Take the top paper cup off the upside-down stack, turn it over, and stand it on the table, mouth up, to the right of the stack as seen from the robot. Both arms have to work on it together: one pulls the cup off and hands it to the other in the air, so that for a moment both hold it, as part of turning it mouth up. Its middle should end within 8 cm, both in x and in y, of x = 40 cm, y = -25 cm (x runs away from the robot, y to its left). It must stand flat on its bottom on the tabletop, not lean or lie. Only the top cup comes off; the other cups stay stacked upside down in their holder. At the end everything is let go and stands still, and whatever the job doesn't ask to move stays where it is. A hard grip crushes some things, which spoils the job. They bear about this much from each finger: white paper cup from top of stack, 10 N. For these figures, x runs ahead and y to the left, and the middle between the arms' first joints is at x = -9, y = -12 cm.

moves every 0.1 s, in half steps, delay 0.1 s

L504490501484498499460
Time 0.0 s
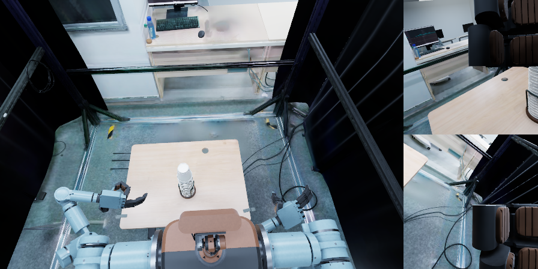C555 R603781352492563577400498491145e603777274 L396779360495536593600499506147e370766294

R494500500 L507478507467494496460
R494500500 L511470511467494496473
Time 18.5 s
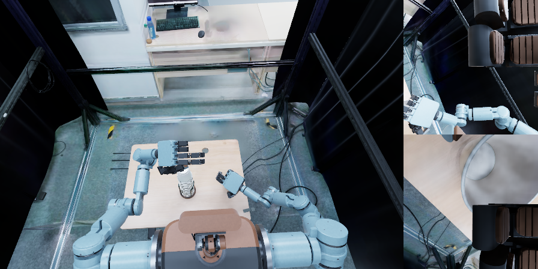C555 R538840392531591528549510413108e611756331 L486720369566569530571430504098e423749327

R506492497
R504484496
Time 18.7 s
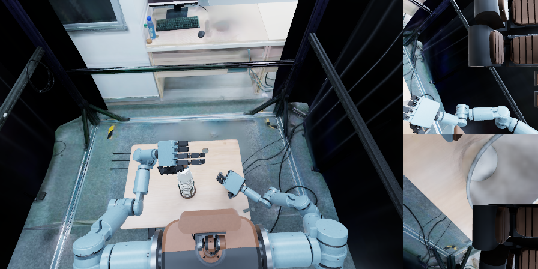C555 R539840391531591527549509414108e612756332 L486720369566569530571430504098e423749327

R504478499
R503474500
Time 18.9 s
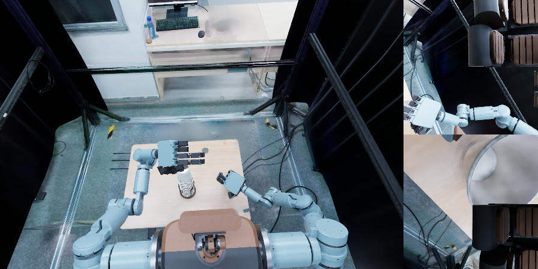C555 R539838390531591528550509414108e614755332 L486720369566569530571430504098e423749327

R501472501
R500472500
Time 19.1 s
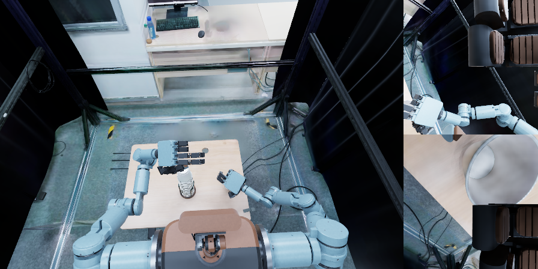C555 R539835390531591528550509414108e617753333 L486720369566569530571430504098e423749327

R500472500
R501472501
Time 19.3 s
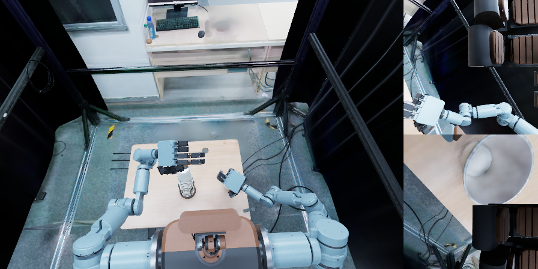C555 R539832390531591528550509414108e619752333 L486720369566569530571430504098e423749327

R501472501
R501472501
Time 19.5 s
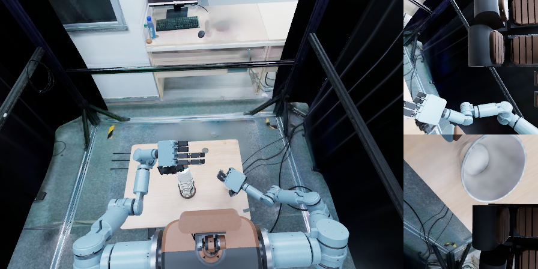C555 R539829390531591527550509414108e621750334 L486720369566569530571430504098e423749327

R500484500
R500496500
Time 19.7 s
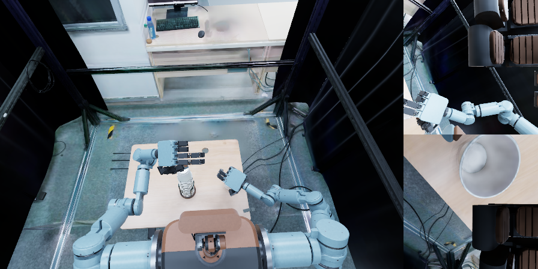C555 R540827391531591527549509414108e623749334 L486720369566569530571430504098e423749327

hold
hold
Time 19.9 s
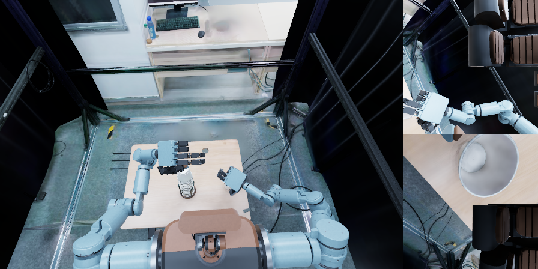C555 R540826391531591527549509414108e623749334 L486720369566569530571430504098e423749327

hold
hold
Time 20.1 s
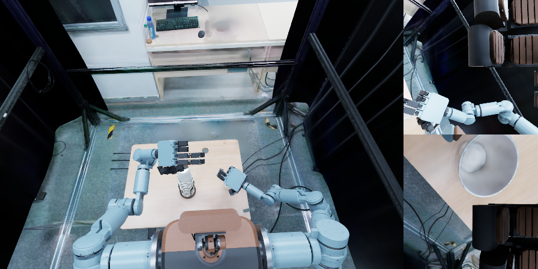C555 R540826391531591527549509414108e623749334 L486720369566569530571430504098e423749327

hold
hold
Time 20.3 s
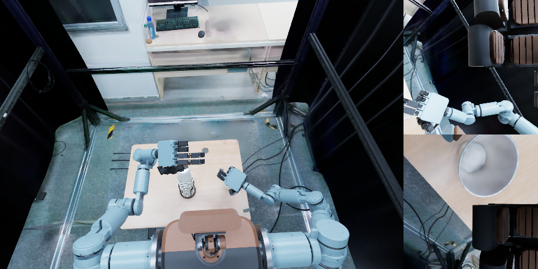C555 R540826391531591527549509414108e623749334 L486720369566569530571430504098e423749327

hold
hold
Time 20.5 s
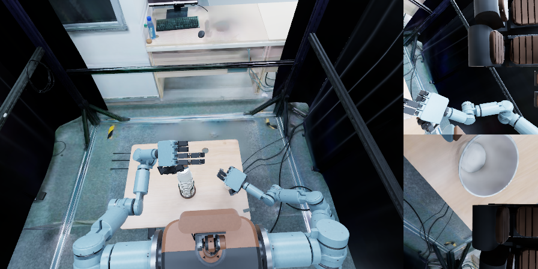C555 R540826391531591527549509414108e623749334 L486720369566569530571430504098e423749327

hold
hold
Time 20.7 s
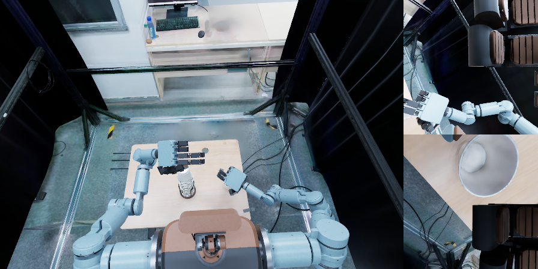C555 R540826391531591527549509414108e623749334 L486720369566569530571430504098e423749327

hold
hold
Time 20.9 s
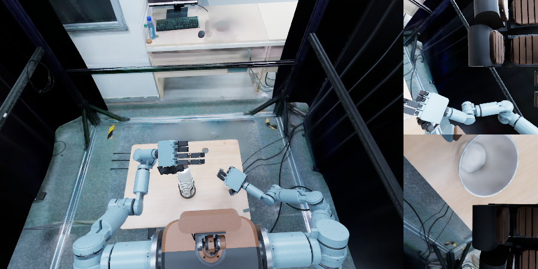C555 R540826391531591527549509414108e623749334 L486720369566569530571430504098e423749327

done
